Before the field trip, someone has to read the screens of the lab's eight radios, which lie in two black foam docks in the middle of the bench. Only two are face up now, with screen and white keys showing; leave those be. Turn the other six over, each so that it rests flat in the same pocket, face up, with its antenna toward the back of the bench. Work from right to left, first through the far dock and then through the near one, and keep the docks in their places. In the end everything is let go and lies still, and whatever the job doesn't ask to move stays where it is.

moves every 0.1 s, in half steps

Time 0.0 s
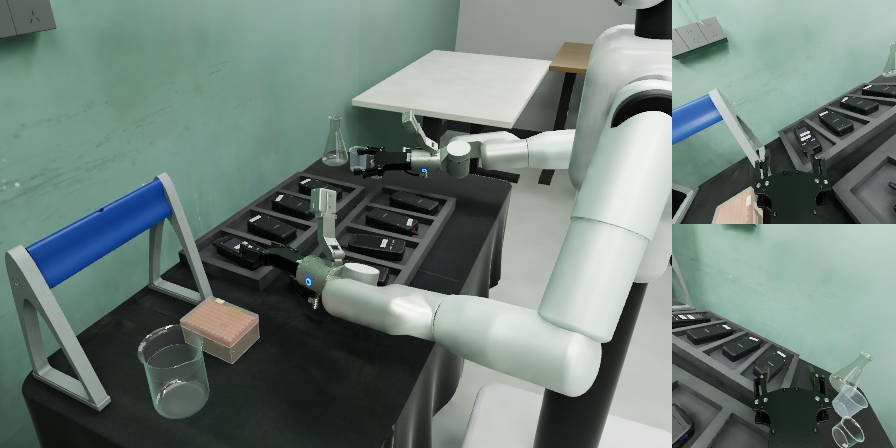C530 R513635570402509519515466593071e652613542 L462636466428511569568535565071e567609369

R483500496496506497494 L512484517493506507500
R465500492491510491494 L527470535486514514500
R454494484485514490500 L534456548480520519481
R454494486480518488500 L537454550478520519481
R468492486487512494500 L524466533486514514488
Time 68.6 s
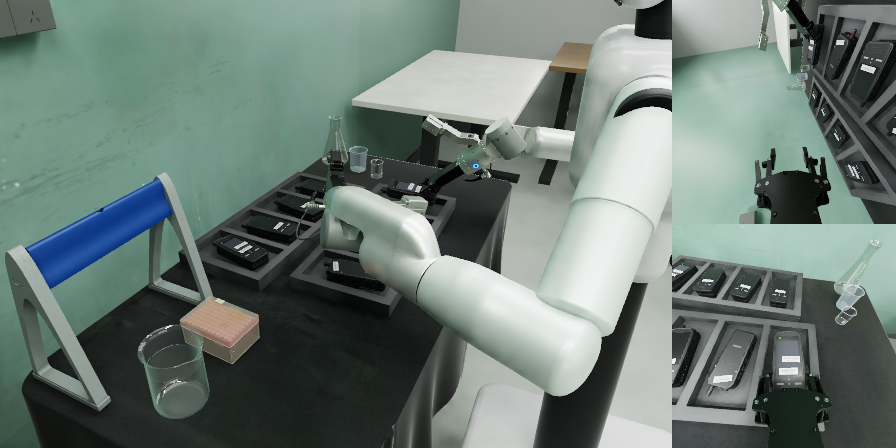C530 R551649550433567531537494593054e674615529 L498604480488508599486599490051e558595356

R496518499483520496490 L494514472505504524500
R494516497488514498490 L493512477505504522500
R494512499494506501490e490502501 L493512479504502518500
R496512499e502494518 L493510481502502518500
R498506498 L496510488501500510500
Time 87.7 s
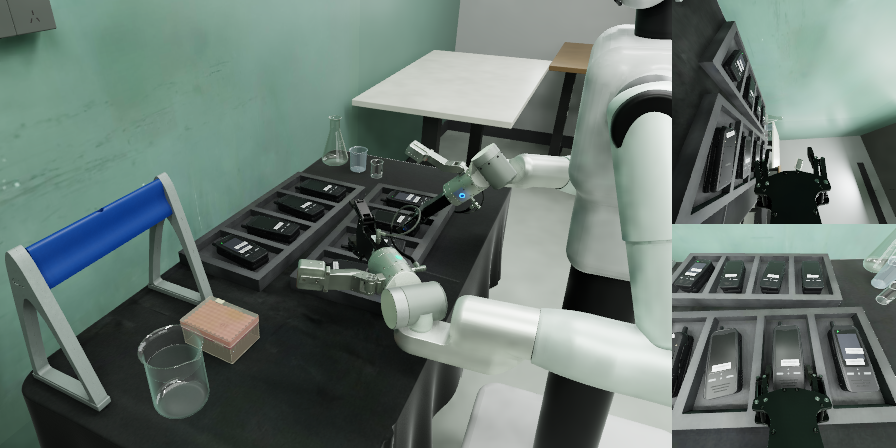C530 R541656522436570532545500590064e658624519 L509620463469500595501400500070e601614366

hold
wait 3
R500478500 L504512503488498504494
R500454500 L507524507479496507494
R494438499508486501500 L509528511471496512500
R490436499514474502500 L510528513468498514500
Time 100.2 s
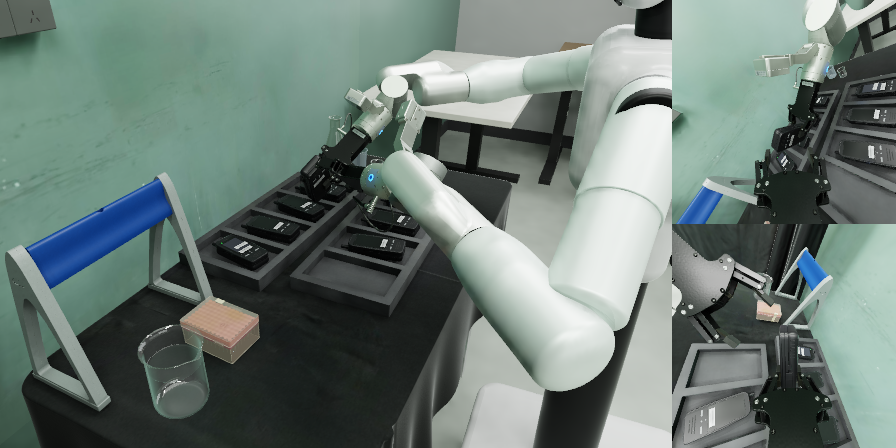C530 R491617500436552444424465555027e609577557 L499604481452529583575563521070e557588351

R498496498 L499506496445534590500
R498496500 L498502498445534590500
L496504497445534592500
L496502497445534592500
L496504497445532590500
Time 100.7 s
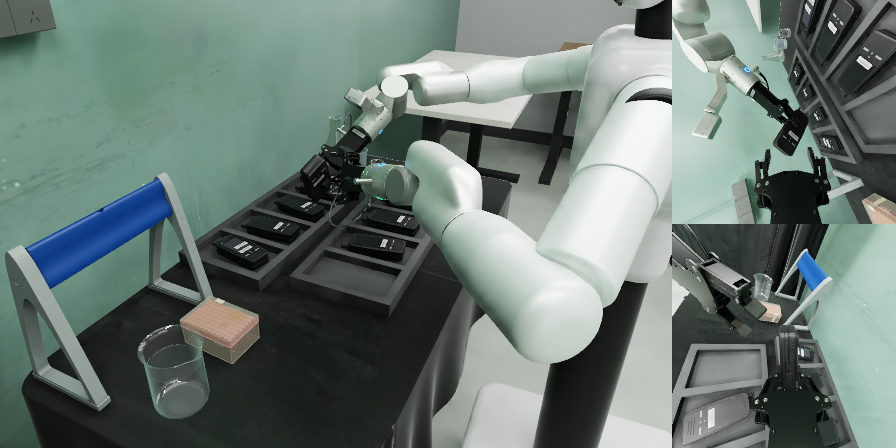C530 R491617500435552444424465555027e609577557 L500604481452530583490592461070e551577349

L496502497447532590500
L498502498450530583500
L496502497453528577500
L498500498475516542500
L496502497493504509500
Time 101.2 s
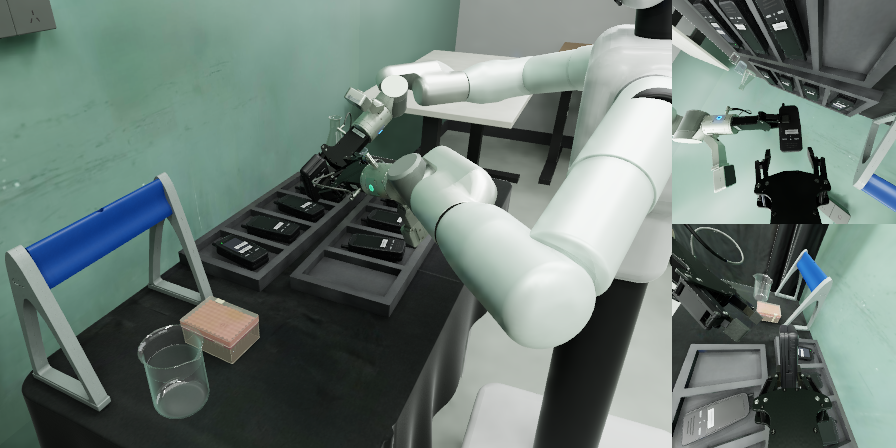C530 R491617500435552444424465555027e609577557 L500604481453531582436552444070e548573349

L498502498
L496502497
L496502497
L498502498
hold
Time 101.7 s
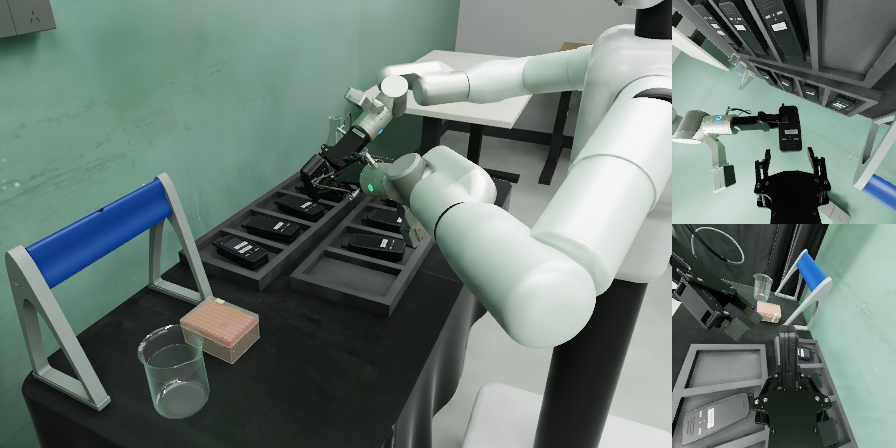C530 R491617500435552444424465555027e609577557 L500605481453531582436552444070e548573349

hold
L484512516
L472522534
L466526549500498502500
L467526555
L474522550
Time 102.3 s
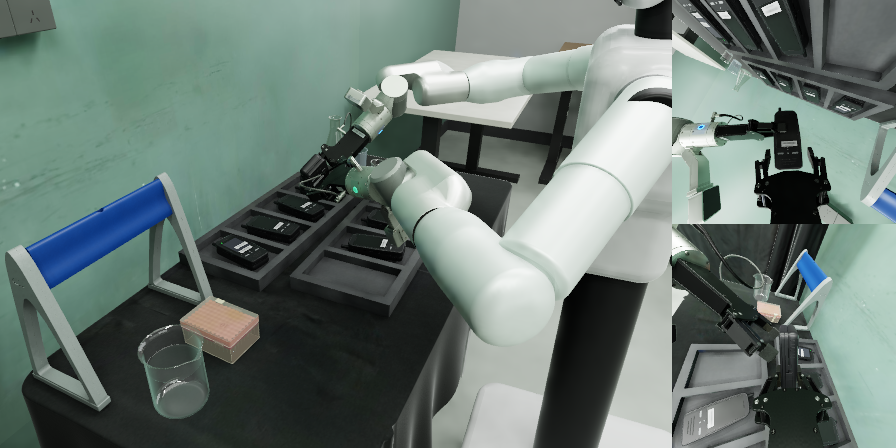C530 R491617500435552444424465555027e609577557 L493610490452531582436551443070e544581358

L477516541
L484512530
L489508524
L496504513500500500471
L499500504500500500471
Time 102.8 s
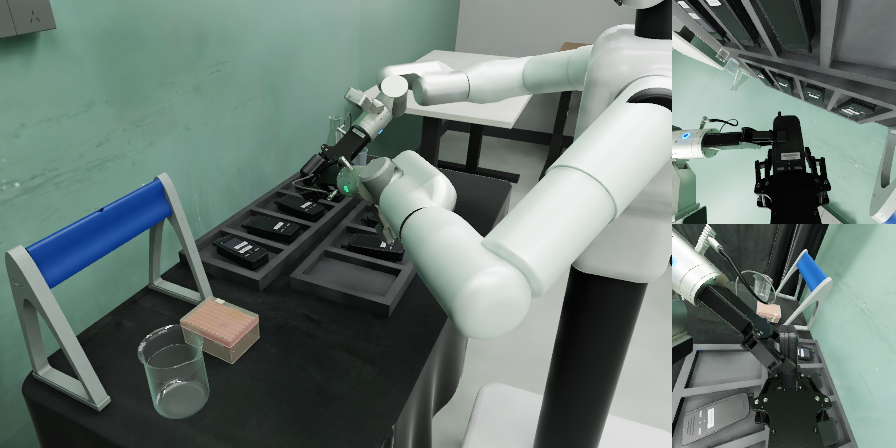C530 R491617500435552444424465555027e609577557 L490612496452531582436552443057e541584364

L500500500500500500481
L500502498498500500488
R502500500500500500526 L500502498498500500488
R502500500500500500526 L500502498500500500488
R516488514500500498520
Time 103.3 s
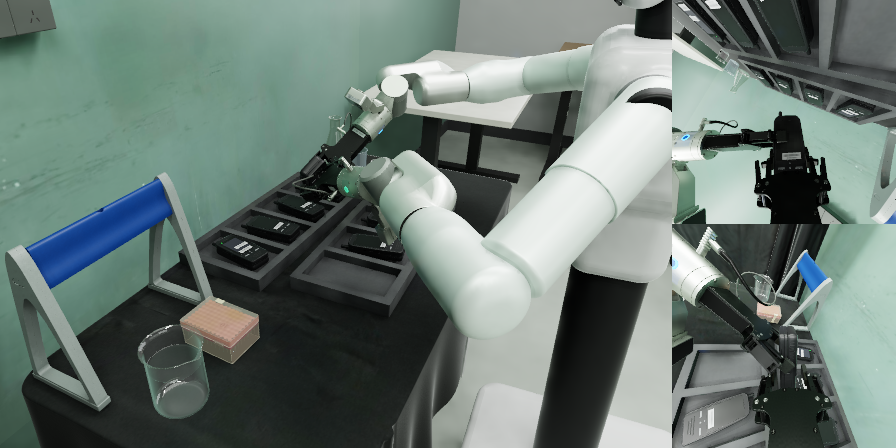C530 R491617500435551444424465555047e609577557 L490613496452532582436551443054e541584364

R532476528
R530474532
R523480525
R521484520 L498496502517490474490
R521484520 L498498502532480448490
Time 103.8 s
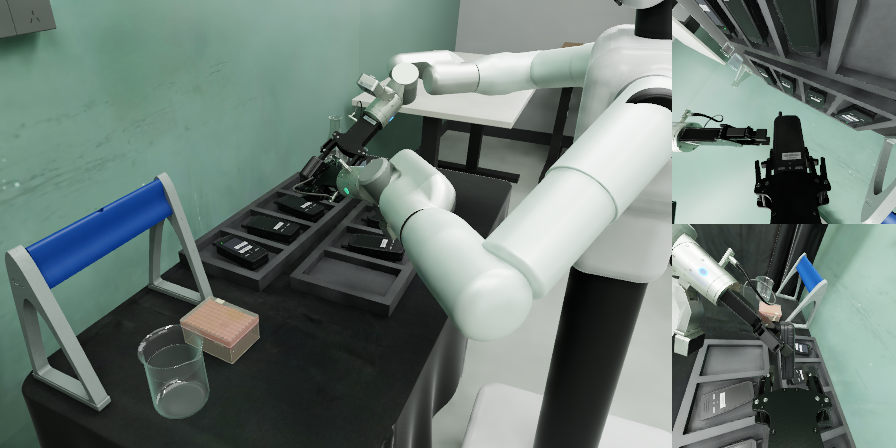C530 R497612505436552444424465555052e615574562 L490613496452531582442559444054e542585364

R521486520 L500498500545470426490
R521486521 L500500500551466413490
R521486521 L502500502553466408490
R519486522 L502498502555466410490
R519488522 L500498500555464410490
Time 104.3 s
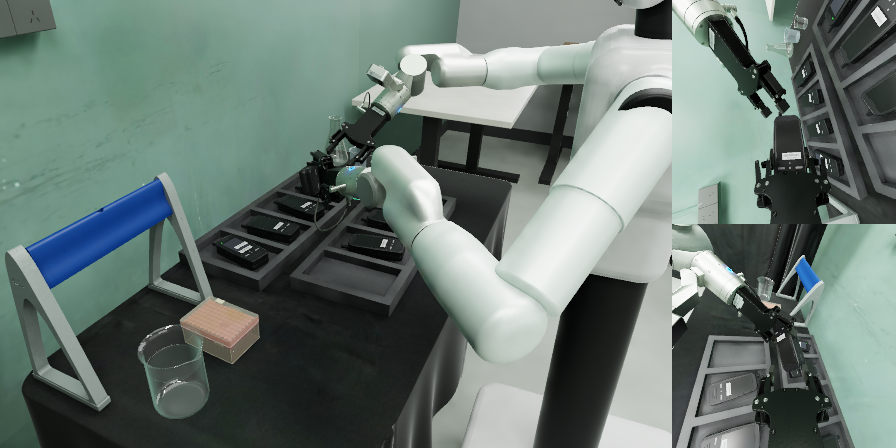C530 R502608511436552444424465555052e621572565 L489613495452532582528594480054e549595366

R519488524 L502500502555464408490
R519490524 L502496504548470421490
R519490524 L502496502542474434490e550556532
R519490524 L513508490527476456490e550544516
R519490526 L526522481513480474490
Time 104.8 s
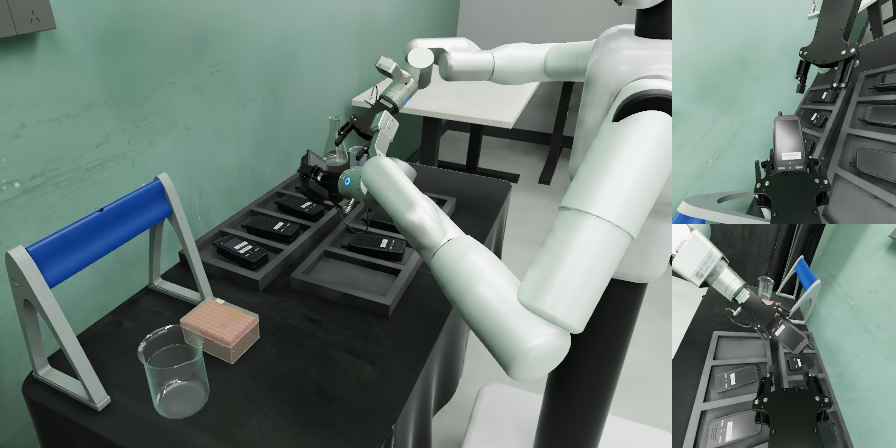C530 R507605516436552444424466555052e626571567 L490614494449533579574563522054e560607371

R519492526 L539532473507478479490
R517492526 L540534469507474477490
R517492524 L546536468507474475490
R517492526 L544536468507474477490
R517494526 L542538468509474477490
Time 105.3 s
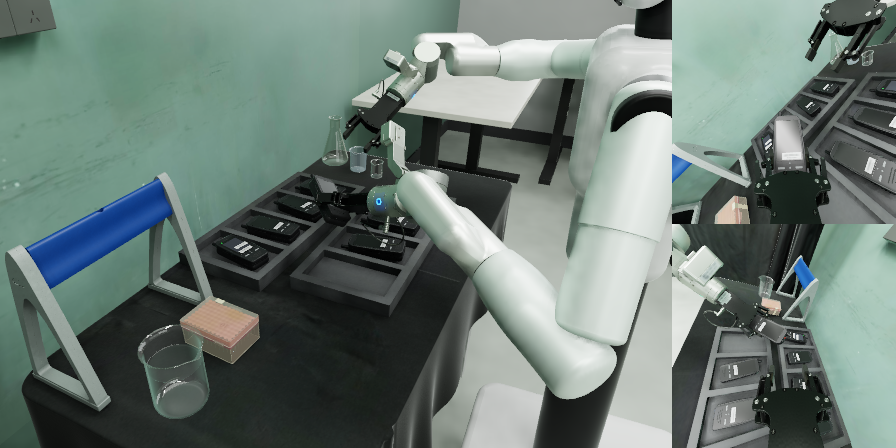C530 R511604522436552444424466555052e631569569 L498624484438540567577547543054e575613371

R517494526 L542540468509474475490
R517494526 L540540469507472475490
R518496528 L541540471507472475490
R516496528 L539544473509472475490
R516496528 L537546473509472475490
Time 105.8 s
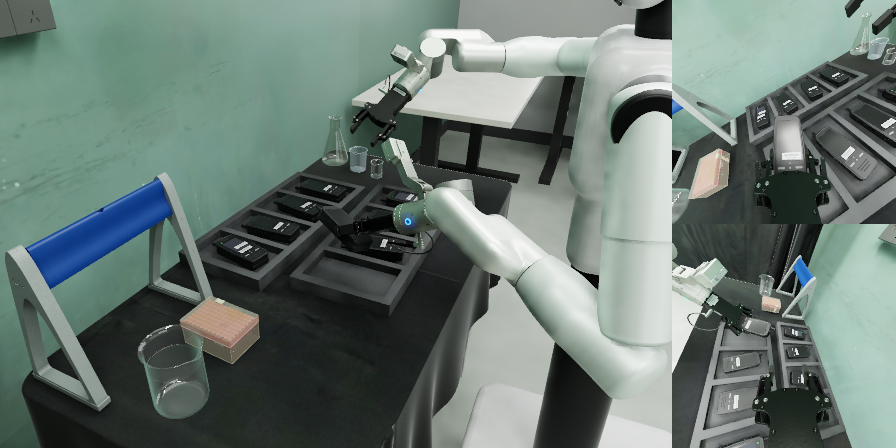C530 R515602528436552443424465555052e636568570 L507635476432551553571528564054e594618376

R516496528 L533550476509472475490
R516498530 L530550480509472475490
R516498530 L522548485507472475490
R514498530 L517544490507472475490
R514498530e516506500 L509536495509472477490
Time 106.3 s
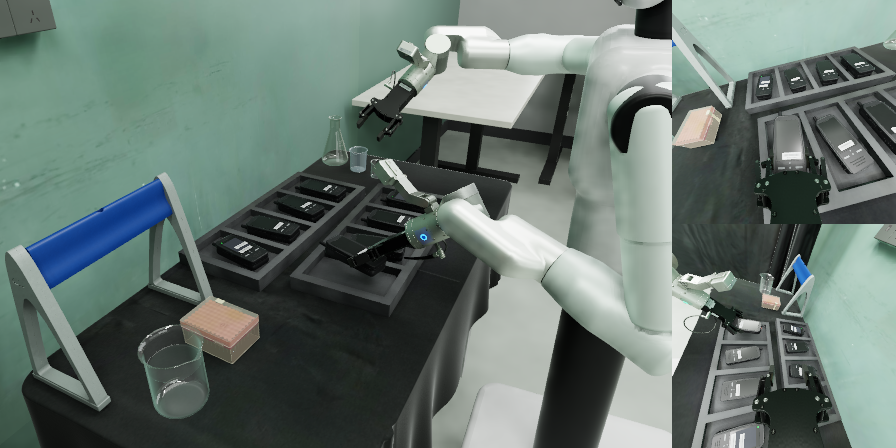C530 R519601535436552443424465554052e640567571 L512647471432563539557511582054e609620387

R514500530e516506500 L506532497509472475490
R514504526 L504526501507476479490e513502553
R513504523 L501520504506480483490e501502536
R510502519 L499516504503490492490
R508502517 L499512506
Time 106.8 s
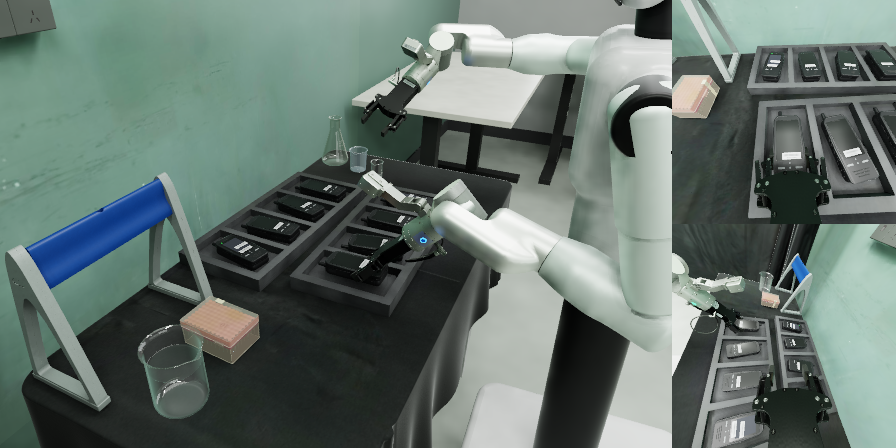C530 R522601540436552444424465555052e642568571 L513653470436571530543500590054e613621397

R505502509 L498506502
R505502509 L500508502e479504477
R507502511 L500510502e474504469
R508502515 L498512502
R508502515 L501510506
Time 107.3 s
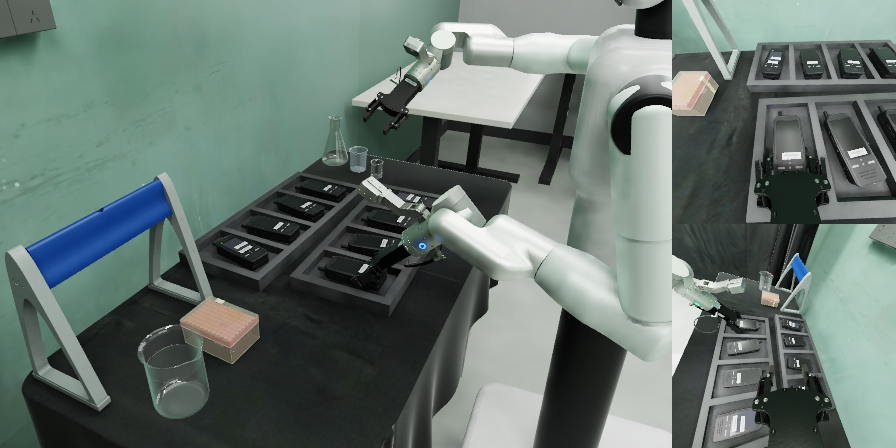C530 R523601542436552444424465555052e643567571 L512656470436571530543500590054e609621394

R506502511 L501506506500502502514
R503504506 L501502504500502502512e480502482
R502504502 L501500504500500500509e482502484
hold
L503500506
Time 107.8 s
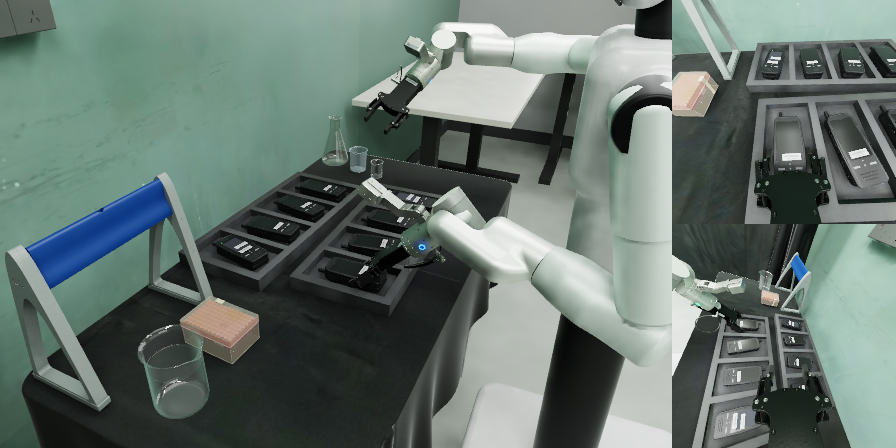C530 R523601543436552444424465555052e644567571 L512657470436571530543501590064e607621392

L502502504
hold
hold
hold
hold
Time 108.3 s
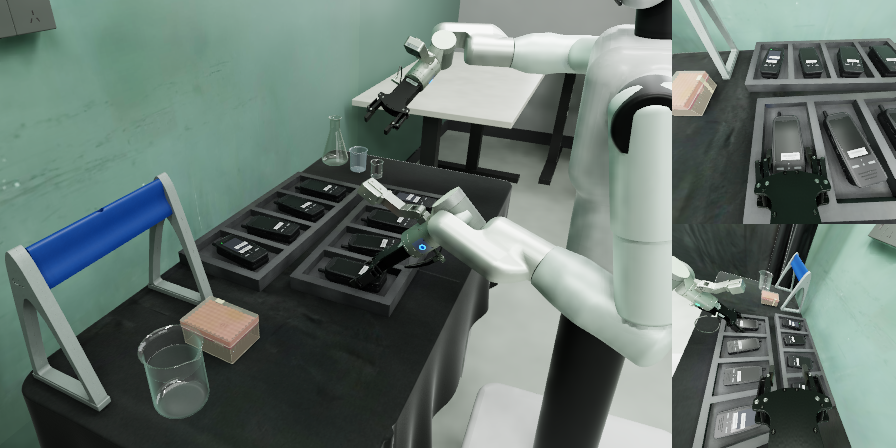C530 R524601544436552444424465555052e644567571 L513657470436571530543500590064e607621392

L500474500
L500450500
L496428502
L496424501e481504510
L496422501e475504511
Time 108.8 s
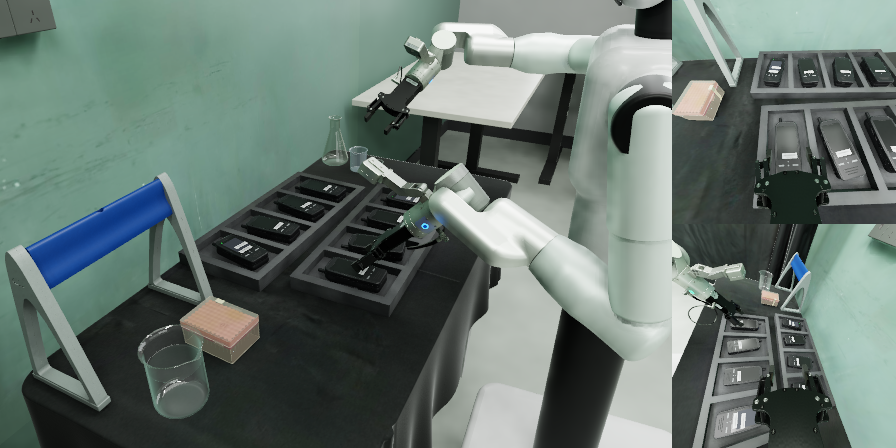C530 R524601544436552444424465555052e644567571 L513645470437572530543500590064e605622395

L494420503
L497432504
L496442502
L494466499
L494482499
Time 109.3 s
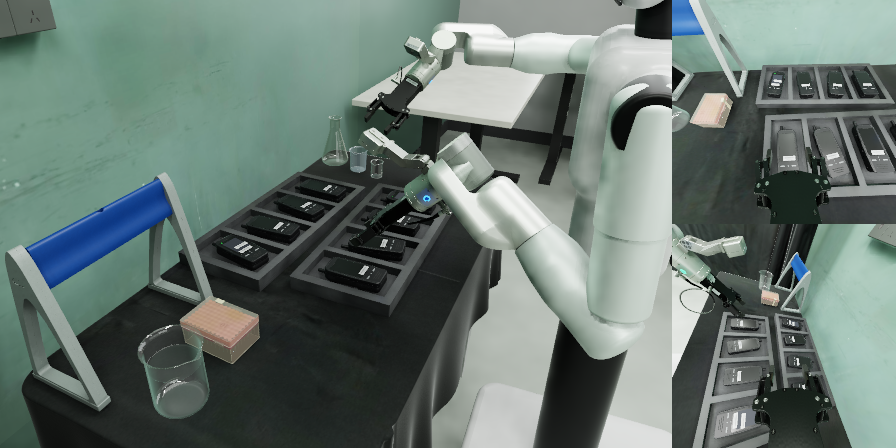C530 R524601544436552444424465555052e644567571 L513632470436571530543500590064e597623396

L500496500
hold
hold
hold
hold
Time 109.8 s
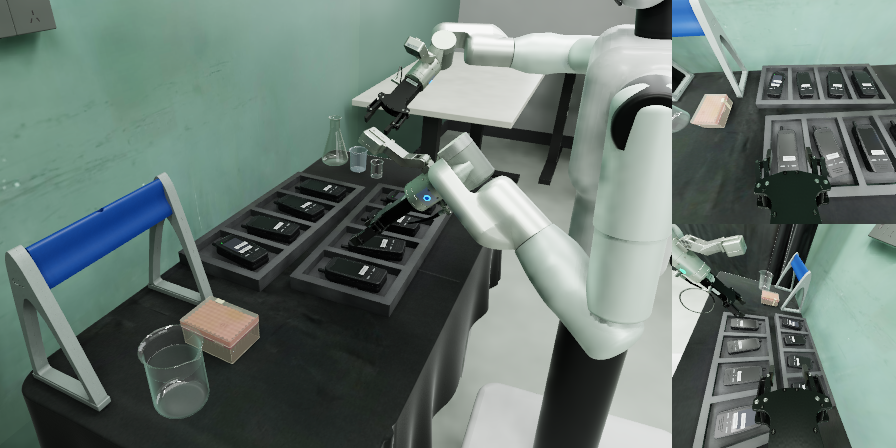C530 R524601544436552444424465555052e644567571 L513632470436571530543500590064e597623396

hold
hold
hold
hold
hold
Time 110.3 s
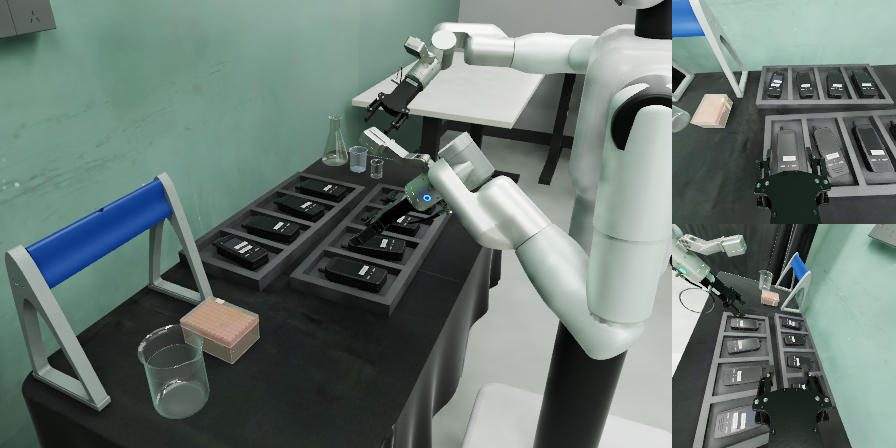C530 R524601544436552444424465555052e644567571 L513632470436571530543500590064e597623396

hold
hold
hold
hold
hold
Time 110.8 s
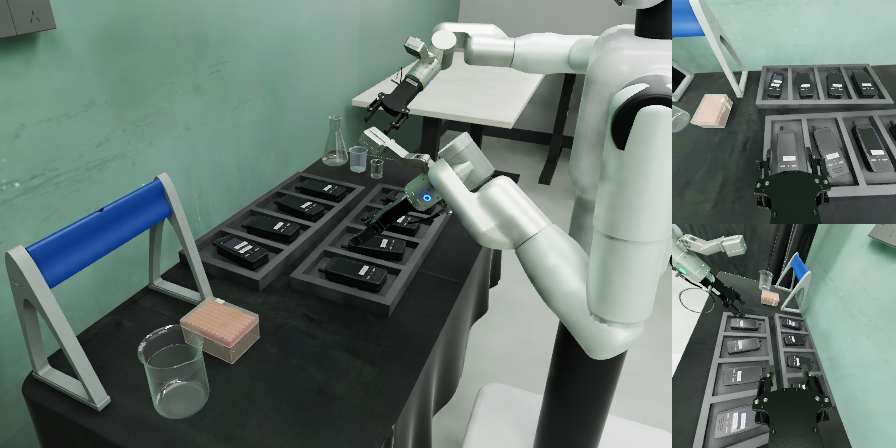C530 R524601544436552444424465555052e644567571 L513632470436571530543500590064e597623396

done
